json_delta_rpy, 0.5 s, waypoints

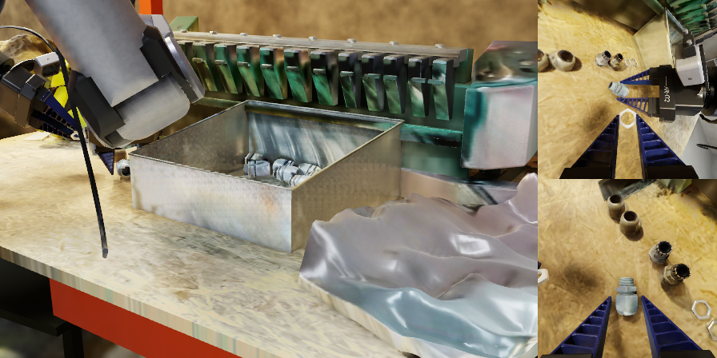R 386 58 20, 31 48 -82, 84 -55 0, 44. L 338 125 87, 45 -71 -54, -27 -69 68, 26. Camera -369 -795 344, 78 55 -30, 58 -82 0

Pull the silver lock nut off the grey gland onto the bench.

{"right": {"position": {"x": -21.1, "y": -71.9, "z": 110.4}, "rotation": {"roll": 0.9, "pitch": -1.1, "yaw": -2.6}, "grip": 0.43}, "left": {"position": {"x": 27.7, "y": -52.5, "z": -5.8}, "rotation": {"roll": 17.9, "pitch": -12.2, "yaw": -13.3}, "grip": 0.18}}
